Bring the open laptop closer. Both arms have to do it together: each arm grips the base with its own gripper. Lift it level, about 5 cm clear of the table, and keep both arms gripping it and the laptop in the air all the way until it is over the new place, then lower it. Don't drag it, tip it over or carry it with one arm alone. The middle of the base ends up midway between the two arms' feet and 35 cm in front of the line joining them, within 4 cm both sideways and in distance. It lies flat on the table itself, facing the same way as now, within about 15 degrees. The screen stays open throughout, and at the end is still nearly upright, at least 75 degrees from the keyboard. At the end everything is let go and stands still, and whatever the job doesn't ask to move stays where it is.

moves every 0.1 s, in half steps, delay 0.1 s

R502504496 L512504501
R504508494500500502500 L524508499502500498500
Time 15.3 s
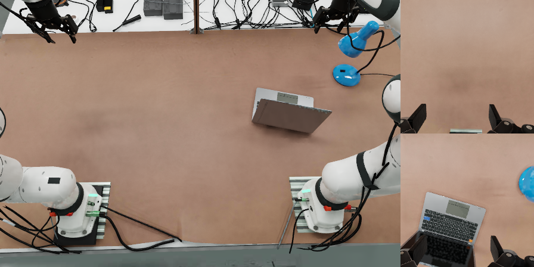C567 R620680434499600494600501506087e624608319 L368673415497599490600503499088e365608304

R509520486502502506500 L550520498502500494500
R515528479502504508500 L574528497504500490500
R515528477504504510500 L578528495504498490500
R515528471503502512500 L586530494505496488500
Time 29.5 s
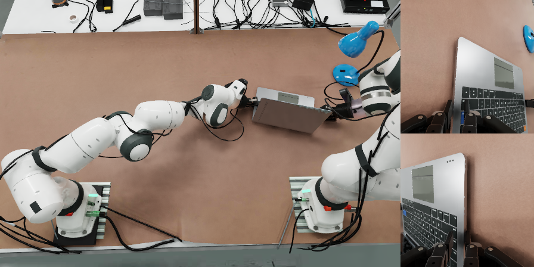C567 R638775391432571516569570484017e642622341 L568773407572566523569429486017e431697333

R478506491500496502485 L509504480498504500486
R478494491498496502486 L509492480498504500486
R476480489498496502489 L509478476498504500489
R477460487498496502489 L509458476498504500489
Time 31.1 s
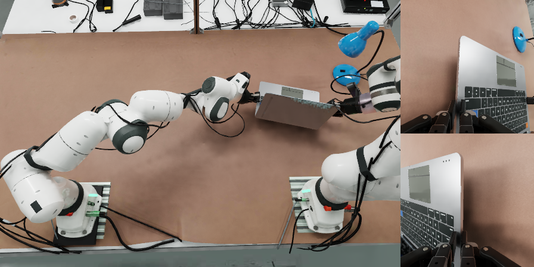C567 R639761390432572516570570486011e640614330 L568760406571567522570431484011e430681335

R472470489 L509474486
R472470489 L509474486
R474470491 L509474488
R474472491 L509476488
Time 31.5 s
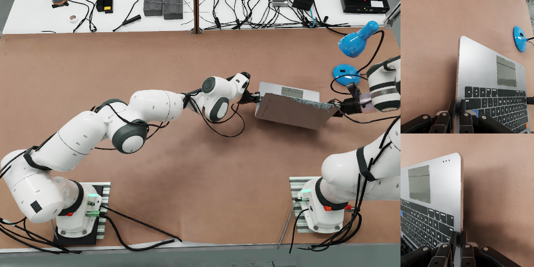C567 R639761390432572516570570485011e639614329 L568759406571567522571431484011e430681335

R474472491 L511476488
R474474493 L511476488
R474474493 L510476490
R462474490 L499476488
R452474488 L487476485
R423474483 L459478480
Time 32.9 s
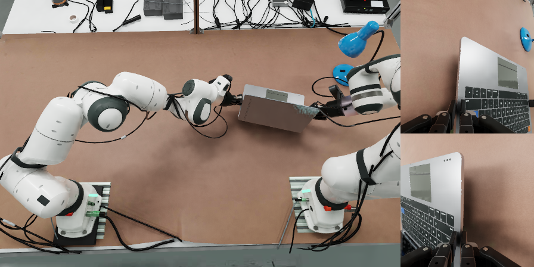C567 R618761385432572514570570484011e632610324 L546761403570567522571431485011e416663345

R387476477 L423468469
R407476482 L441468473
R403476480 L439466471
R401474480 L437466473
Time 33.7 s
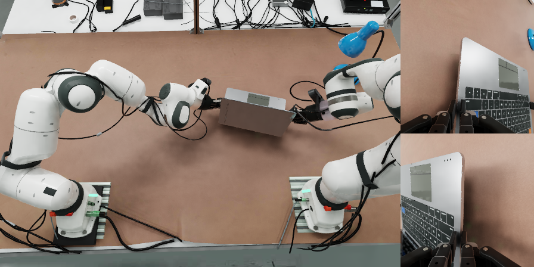C567 R594761380431572513570570483010e625608320 L523761398570568522571431487011e398654353

R395474481 L431462473502504494490
R413476484506498500490 L449462476502504494490
R409476484506498502490 L445462476502504494490
R407476484506498502490 L443460476504504494490
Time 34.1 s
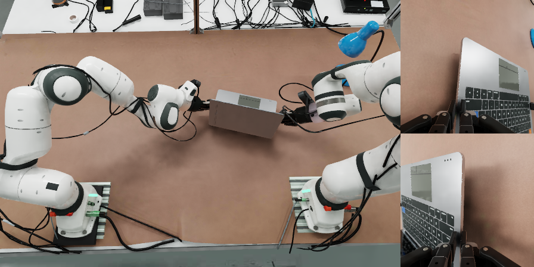C567 R582761377432572513569570482010e621608318 L511762396570568521571431488011e389651356

R397476484506498502490 L433460475504504494490
R415476486506498500490 L453460480504504494490
R411476486506498500490 L447460480504504494490
R406476488506498500490 L443458482504504494490
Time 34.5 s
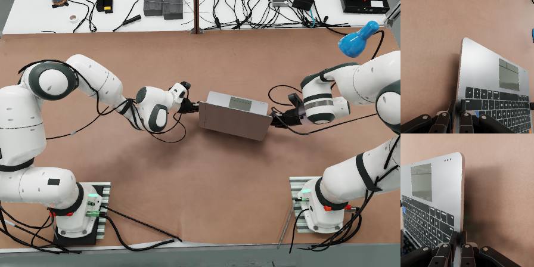C567 R571761375431571514569570482010e618608318 L500762394570568521571431488011e379649357

R396476490508498500490 L433458481504504494490
R414476494508496500490 L451458486504504494490
R408476496508496500490 L445458486504502494490
R404480498506496500490 L441460485504502494490
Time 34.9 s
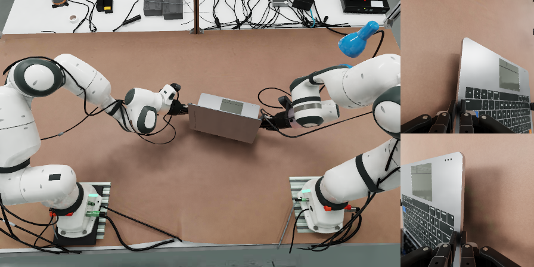C567 R560761371431572514569570482010e614608316 L489762391570568520571431487011e370648358

R394482495506498500490 L431462485504502494490
R410486498506496500490 L446464488504502496490
R404488498506496502490 L440464487504502496490
R400492498506496502490 L436466487506502496490
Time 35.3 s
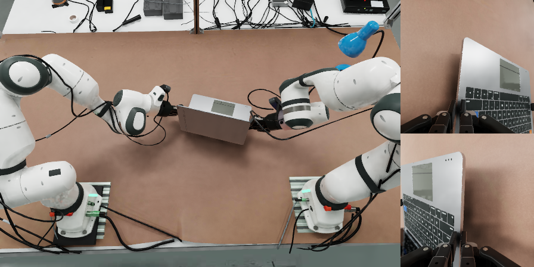C567 R549759369432571514569570483010e611608315 L478762389571568520571430488011e360647357

R390494495 L427466485506502496490
R406496498 L444466488506502496490
R404496498 L440466487506502496490
R402496498 L440466489506502496490
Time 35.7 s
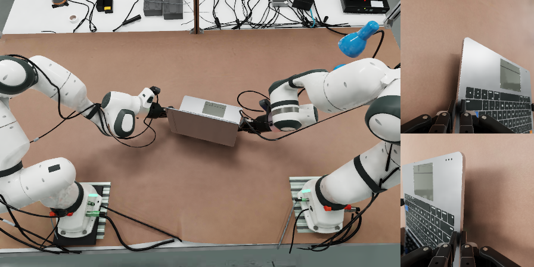C567 R538759367431571514569571483010e608609317 L467762387571568520571430488011e350646356

R412496500 L450466492506502496490
R424496501 L462466494506502496490
R442508505 L486478497506502496490
R456522508 L508490500506504496490
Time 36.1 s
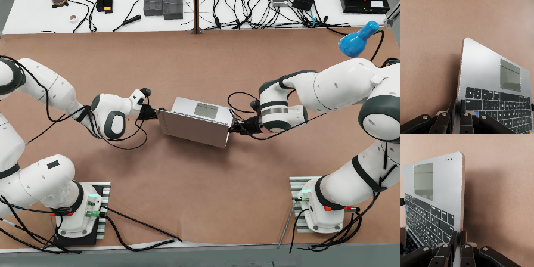C567 R529760365431571514569571483010e604611320 L458762385570568520571430488011e342645353

R466538511 L520506503506504496490
R469550513 L528520503506504494490
R473554513 L532526503506504494490
R477552515 L536528508506504492490
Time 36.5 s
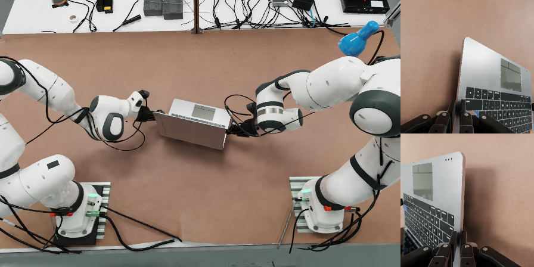C567 R526764365431571514569570484010e602614324 L455766384569569520572432488011e342646354

R479544517 L538522510506504490490
R479534517 L540514512506504490490
R479524517 L538506512507504488490
R481516515 L538498512506504490490
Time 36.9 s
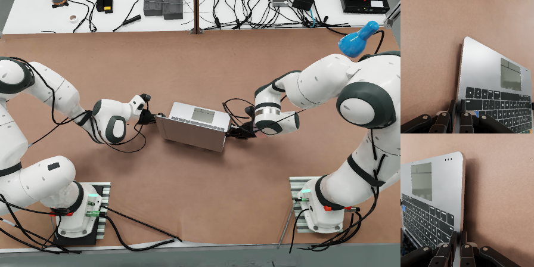C567 R526772365431571513570570484010e598618331 L455773384569570520573432488011e344651357

R481512515 L536494512506504490490
R483510513 L534490511506502490490e493536514
R483508513 L532492511506502490490
R485510511 L529496513506502490490
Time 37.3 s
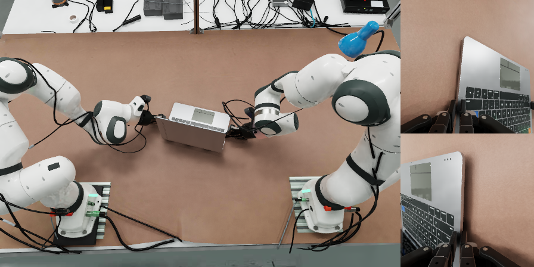C567 R526774365431571514570570484010e598620333 L455774384569570520572432488011e343654358

R487510511 L527500513504502490490
R487512511 L525502513504502492490
R489512512 L523504513502502492490
R492512510 L521506515502502492490
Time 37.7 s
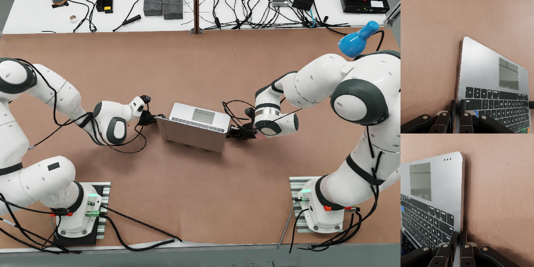C567 R526775365431571514569570484010e597620333 L455774384569569520572432486011e343654359

R492512510 L521506515502502492490
R492512510 L521506515502502492490
R492512510 L521506515502502492490
R492512510 L521506515502502492490
R492512510 L521506515502502492490
R492512510 L521506515502502492490
R492512510 L521506515502500492490
R492512510 L521506515502500492490
R498502508502502500490 L509498514502502492490
R504492506 L497488514502504492490
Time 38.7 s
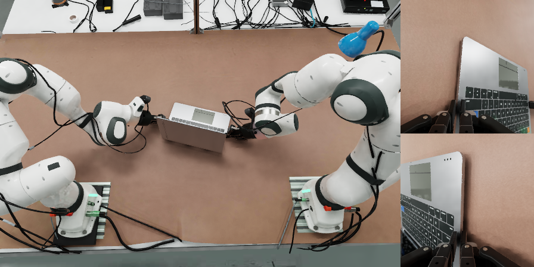C567 R526775365431571514569570484010e597620333 L455774384570569520571431486011e342655359

R504490504 L495488514502504492490
R506490504 L493486514502504494490
R514486503502502500514 L489484516502502494514
R520484501 L485480517504502494500
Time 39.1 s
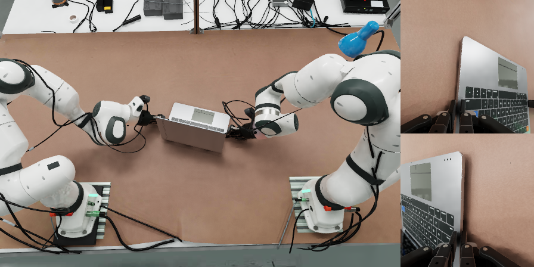C567 R526774365431571514569571484010e597620333 L455774384571568519571431486011e340656358

R530480499502504498505 L477474519504502496500
R540474496 L467474519504500496495
R554468490500502496492 L459464514502502498492
R561456489 L458450510504504498493
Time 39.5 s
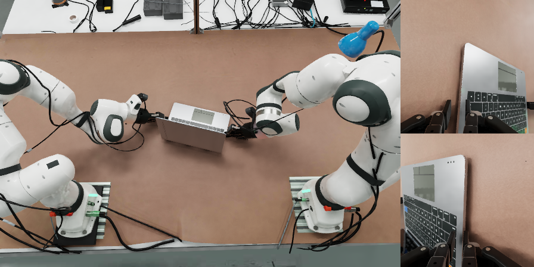C567 R527773365430570515568571485015e599619332 L452773386571567520570430487020e336655357

R563434487 L458430508504504498500
R563418487 L452416508504504500500
R559402485502502498522 L454404504504504502522
R555392482502500498522 L454398502504504504522
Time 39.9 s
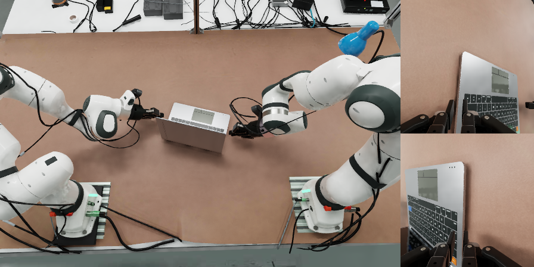C567 R533767365430570515568571484015e603614325 L448765388573565520568428487017e328652351

R547398482502500498540 L462404498504504504540
R543406484502500496538 L468414497504502506534
R537430488502502494540 L474436495504502506540
R532450489502502494538 L482452497502502506538
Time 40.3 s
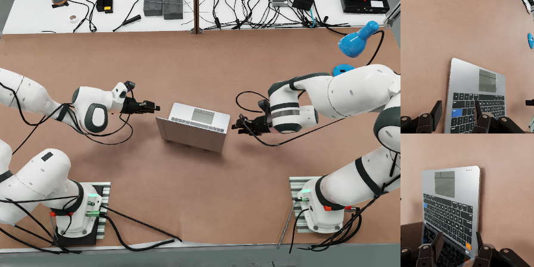C567 R536753364429569515567572484055e610607310 L444752389574565520567428486057e322643341

R526472489500500494527 L486470499502502506524
R522488491500500494515 L490480504504500504511
R520498493500500494500 L492486506
R518500493500500494500 L492488506
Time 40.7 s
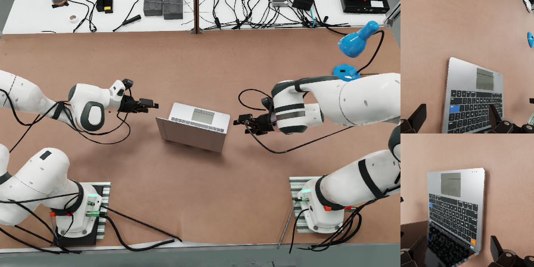C567 R538748363429569516567573484087e613605302 L443749388573566519568428486088e321639337

R516500495500500494500 L492486508
R514498495500500494500 L492486510
R512498497 L492486510
R508494496 L494490508
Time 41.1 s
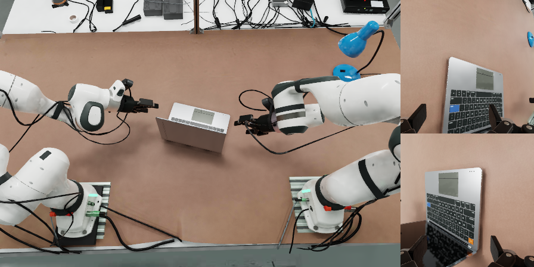C567 R539749363430570516568571484087e613605302 L442748388573566519568429485088e321639336

R506494498 L496494502
R504496498
hold
hold
